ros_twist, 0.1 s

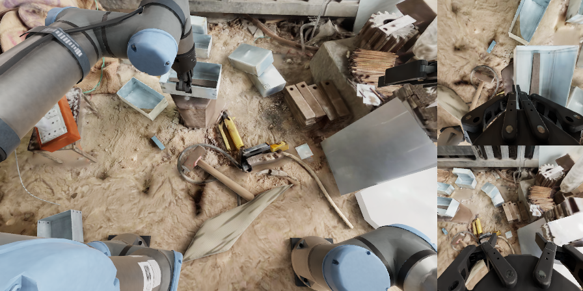R 372 -365 429, 49 1 -87, 0 -100 -1, 87. L 506 110 236, 2 0 -100, 99 -13 2, 4. Camera 85 9 754, 40 0 -92, 1 -100 0

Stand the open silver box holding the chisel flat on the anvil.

right_twist: {linear: {x: 0.000, y: 0.000, z: 0.000}, angular: {x: 0.00, y: 0.00, z: 0.00}}
right_gripper: {position: 0.087}
left_twist: {linear: {x: 0.000, y: 0.000, z: -0.012}, angular: {x: 0.00, y: 0.00, z: 0.00}}
left_gripper: {position: 0.000}
